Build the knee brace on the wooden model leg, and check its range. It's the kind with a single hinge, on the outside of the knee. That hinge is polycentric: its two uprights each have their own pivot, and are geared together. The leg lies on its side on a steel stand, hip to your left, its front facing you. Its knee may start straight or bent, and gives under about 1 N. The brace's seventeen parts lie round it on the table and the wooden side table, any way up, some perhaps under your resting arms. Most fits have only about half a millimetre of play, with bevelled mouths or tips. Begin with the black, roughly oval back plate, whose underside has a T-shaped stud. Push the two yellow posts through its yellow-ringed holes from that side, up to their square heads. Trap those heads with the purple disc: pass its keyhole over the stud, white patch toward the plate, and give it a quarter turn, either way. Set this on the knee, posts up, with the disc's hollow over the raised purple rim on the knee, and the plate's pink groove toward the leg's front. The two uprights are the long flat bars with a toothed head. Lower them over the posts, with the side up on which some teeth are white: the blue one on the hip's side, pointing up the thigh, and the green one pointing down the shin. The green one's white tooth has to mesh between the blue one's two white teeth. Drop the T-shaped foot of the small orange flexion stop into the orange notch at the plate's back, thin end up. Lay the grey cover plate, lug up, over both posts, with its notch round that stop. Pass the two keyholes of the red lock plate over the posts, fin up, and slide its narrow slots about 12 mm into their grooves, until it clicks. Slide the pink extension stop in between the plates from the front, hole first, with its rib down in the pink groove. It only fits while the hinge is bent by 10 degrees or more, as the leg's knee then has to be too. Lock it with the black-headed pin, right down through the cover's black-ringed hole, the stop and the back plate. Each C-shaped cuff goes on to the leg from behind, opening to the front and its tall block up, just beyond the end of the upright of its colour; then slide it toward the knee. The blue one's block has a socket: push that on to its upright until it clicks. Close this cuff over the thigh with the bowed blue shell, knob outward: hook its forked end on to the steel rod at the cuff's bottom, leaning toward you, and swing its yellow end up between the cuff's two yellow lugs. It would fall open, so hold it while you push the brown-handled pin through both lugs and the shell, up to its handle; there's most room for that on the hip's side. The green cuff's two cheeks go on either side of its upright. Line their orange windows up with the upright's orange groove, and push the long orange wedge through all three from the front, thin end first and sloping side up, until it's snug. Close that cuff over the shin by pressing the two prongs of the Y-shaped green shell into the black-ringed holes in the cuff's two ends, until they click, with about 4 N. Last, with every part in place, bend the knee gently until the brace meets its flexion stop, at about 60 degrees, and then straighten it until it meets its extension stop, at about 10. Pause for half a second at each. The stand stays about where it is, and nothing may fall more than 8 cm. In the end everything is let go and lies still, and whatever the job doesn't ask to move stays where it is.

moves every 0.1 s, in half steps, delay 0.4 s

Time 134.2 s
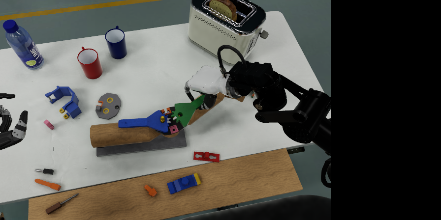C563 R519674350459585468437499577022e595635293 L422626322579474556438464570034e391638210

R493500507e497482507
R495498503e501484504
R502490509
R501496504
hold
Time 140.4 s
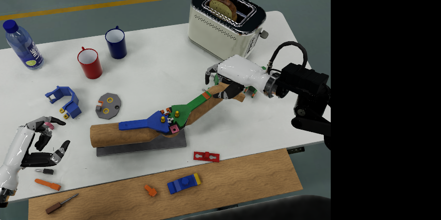C563 R530663352424561479455474586033e613634279 L441650316593516532478453586034e391637211

R530470493501512529500 L537546487496516524500
R526488493499508518500 L528532491495512515500
R526490493497508518500 L528530493497512516500
R528468493499512528500 L537544489496516524500
R523488494499508518500 L528530493497510516500
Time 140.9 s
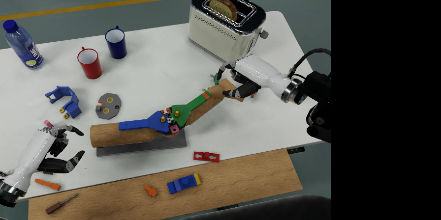C563 R536653351410541487471464589033e618634271 L450662312592535518499455589034e391638212

R524492492499508516500 L530528493497512516495
R530470493499512526500 L539544487496518524495
R522486492499508518500 L528528491497512516500
R522490494499508518500e503516472 L530528493497512516500
R528470493499512528500e502520466 L539546487496516524500
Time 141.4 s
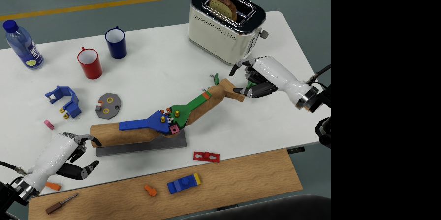C563 R541647350403523495486460590033e621636263 L458671310586550507516460590033e391640216

R520488492496508520500 L530528491497512516500
R520490492498508520500 L530528491497512516500
R527470495501512529500 L539544489496516524500
R518488493498508520500 L532528492497512516500
R518486493498508520500 L532526494499514516500
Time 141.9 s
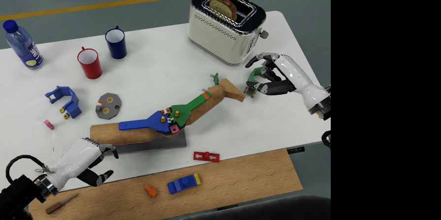C563 R547641349400503503502459591033e623638256 L466682307576564494534468589031e392643222

R528468493501512529500 L539544487496518524500
R520482494498508520500 L532530492497512516500
R518488493498506520500 L528526493497510514500
R523476496500510522500 L530536491496514520500
R519482495500510520500 L532532492497514518500
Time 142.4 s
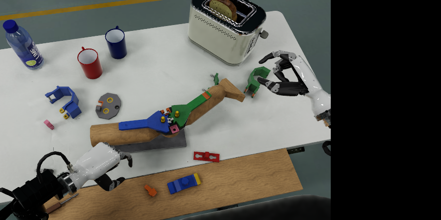C563 R554632347403480513520460589033e623641250 L474693303560578482551480584031e394646228

R515486495499506516500 L523526496500508510500
R513488496499504514500 L515524497501504506500
R509492498500504510500 L509522498499502504500
R509494498499504508500 L507516497499504504500
R506494499499502506500 L507514497
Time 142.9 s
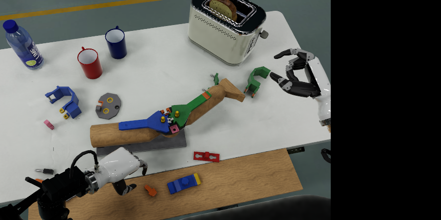C563 R558627346409464519533464588033e621645246 L481702301547585475560490579031e398650235

R506496499499502506500 L506512499
R506496499501502506500 L506510499500502502500
R506496499501502506500 L505510497
R506496499499502506500 L504510499500502502500
R504496499 L504508501
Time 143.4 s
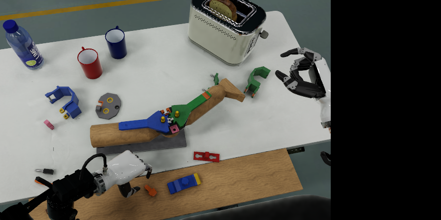C563 R560625346412458522537467587033e621646244 L483706301544586474562492578031e400652237

L502504500
hold
hold
hold
L502504498
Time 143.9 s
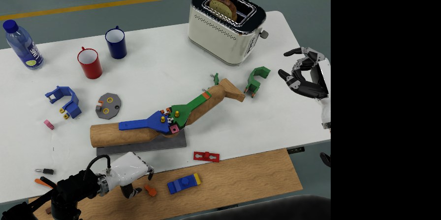C563 R561624345414455522539468586033e620647243 L484709300543586473563493577031e401653238

L502510498
L505514497
L505516497
L505516497
L503510496
L503508496
L502512498
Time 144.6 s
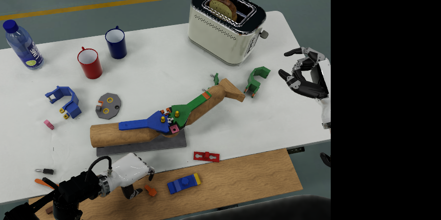C563 R561624345414455523539468586033e620647243 L484711300542586473563493577031e401654238

L505516497500498502500
L505514497
L503510494
L500508498
L500506498
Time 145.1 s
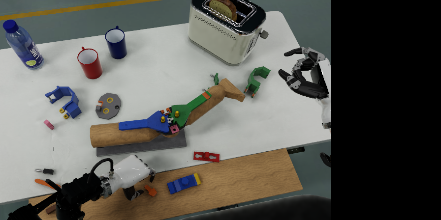C563 R561624345414455523539468586033e620647243 L485714300542587474563493578031e402655238

L502506498
L502506498
L500504498500500498470
L500504500500500498470
L500504500498500500492
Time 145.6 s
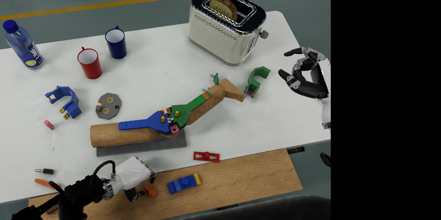C563 R561624345414455523539468586033e620647243 L485716299542587474563493578031e403656238

L498502500500500502492
L500500500500500500492
hold
hold
hold
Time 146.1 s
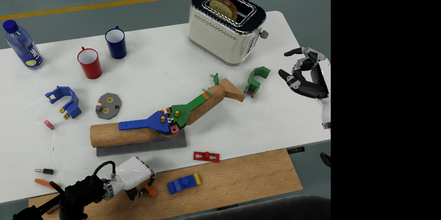C563 R561624345414455523539468586033e620647243 L486716299543587474563493578010e403656238

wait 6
R484510497492494499500 L497470506504500503492
R467520492485486495500 L494440511506500503492
R469516492489486496500 L495442515508502501492
R467516492489486494500 L502448523515502509492
R458524488483482493500 L507440530522504514493
R461518489485484493500 L509442526522504510493
R461518489485484493500 L507444528522504510493
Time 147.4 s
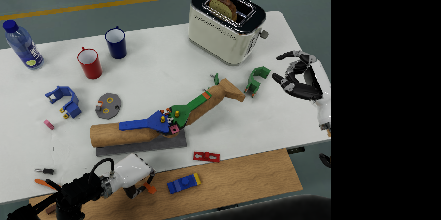C563 R557627345412457521534474590033e621646244 L485710300542587475563492577010e402654238

R456522488481480494500 L509438530526504513493
R463516491487484495500 L509446528522504510493
R465516491487486493500 L512446525520504510493
R457524490481482492500 L511438530526504513493
R465516491487484493500 L514444525522504510493
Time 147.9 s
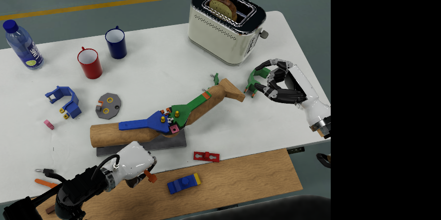C563 R546634341407465512517490598033e622642248 L486695308530595493566485573010e401650243

R467512494489484496496 L512444525522504510493
R457522490483480495500 L512436531526506513493
R465514493487484495500 L512444525520504510493
R465512493487486495500 L512444525522504510493e504466531
R457522490483482495500 L511436530526504513493e505458536
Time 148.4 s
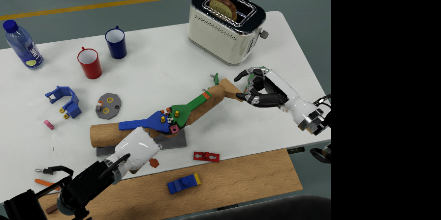C563 R537640338404471503502504600033e622641255 L488682314520597510570479568010e402646249

R463512493487484495500 L509444526522504510493
R462510495487484495500 L510446524522504510493
R455520491483482495500 L511440527524504513493
R463512493487486495500 L512446523522504510493e507454528
R457514492485482495500 L512448523520504510493e505448527
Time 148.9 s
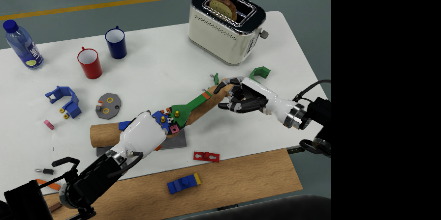C563 R528646336403476494489519598033e619641262 L490669321512596527574474562010e403640256

R445526488479476494500 L507442528524504515493
R443520489480476496500 L505460517517502509493
R451514493484480497500e468482551 L506486503
R458512494487484495500e475474544 L502498500e499476504
R469496500494490497500 L502496500e497472504
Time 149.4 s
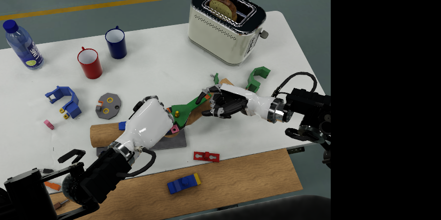C563 R516654332404480480474539588033e613642273 L492655328502589546579470553010e405631262

R472498497496494499500 L500494502
R477502494496494499500 L500496500
R481502494496496499500e494474519
R485500495498496500500e501468518
R493490507502498498500 Le498476502
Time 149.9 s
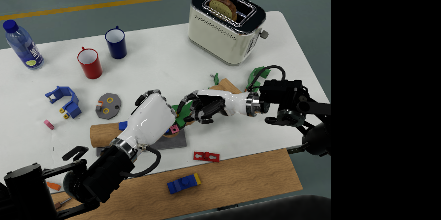C563 R506657330406480471465550579033e606639283 L492653329501587548580470552010e406626264

R489496502 Le498476502
R486502497498498500500 L498496502
R487502495496496499500e495480513
R493500497e499474514
R500488508
